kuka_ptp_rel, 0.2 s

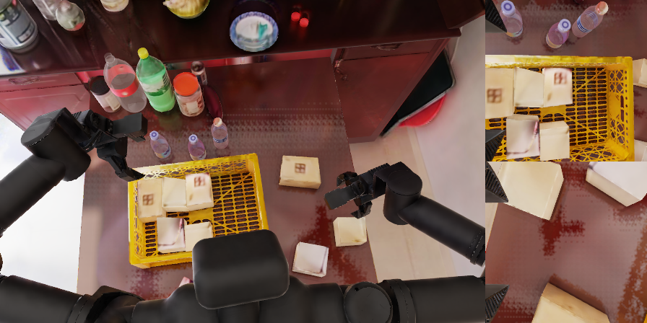R joints 86 -89 -60 -127 8 19 58, 317 -364 137, 8 5 -100, 95 30 9, 92. L joints 60 113 67 -114 39 39 -67, 433 238 332, 0 -34 -94, -100 0 0, 103. Camera 17 -20 1313, 37 -2 -93, -9 -100 -2

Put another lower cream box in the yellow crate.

R: PTP_REL {A1 -8.84, A2 8.33, A3 10.23, A4 -1.90, A5 -2.75, A6 2.06, A7 0.71}
R: GRIP(91.0)
L: GRIP(102.6)
